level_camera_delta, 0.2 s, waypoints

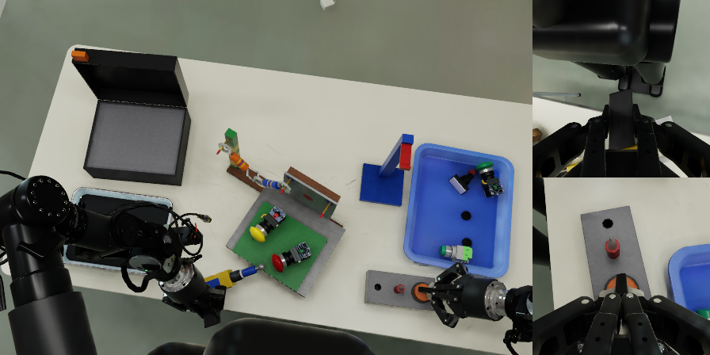R 330 1085 106, -53 83 18, 32 0 95, 0. L -118 1107 65, 30 88 -36, -95 32 -1, 30. Camera 1154, 0 95 31, 100 0 0

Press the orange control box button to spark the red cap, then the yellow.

R500500500 L515494498501497500470
